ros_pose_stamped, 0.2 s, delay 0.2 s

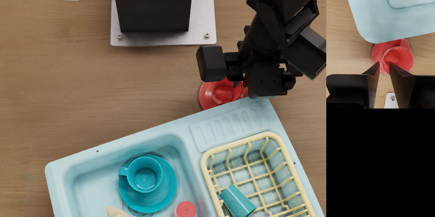R 207 160 51, 12 -12 -99, 11 -99 13, 17. Camera 539 11 787, -36 1 -93, 2 100 0
pose: {position: {x: 0.2067, y: 0.1602, z: 0.0511}, orientation: {x: 0.995, y: 0.058, z: 0.056, w: 0.064}}
gripper: {position: 0.0168}

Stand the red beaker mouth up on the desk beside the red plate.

pose: {position: {x: 0.2057, y: 0.1463, z: 0.1127}, orientation: {x: 0.991, y: 0.076, z: 0.106, w: -0.002}}
gripper: {position: 0.0203}
